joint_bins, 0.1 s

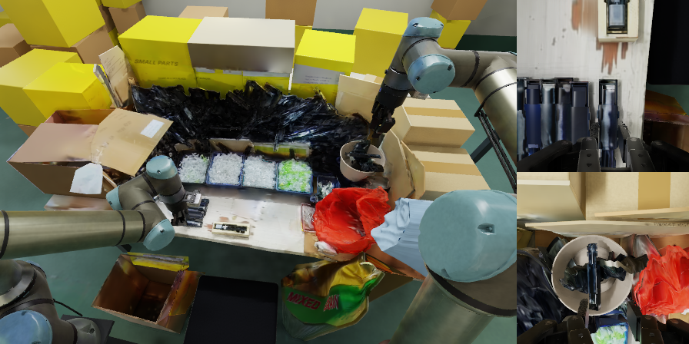R joints 87 -68 63 -86 -90 -92, 658 -373 333, 0 0 -100, -100 0 0, 44. L joints 47 -78 126 -138 -90 -132, 424 269 35, 0 0 -100, -100 0 0, 23. Camera 0 -55 864, 64 7 -77, 10 -99 0

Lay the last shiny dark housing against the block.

128 128 128 128 128 128 126 127 126 130 127 128 127 0
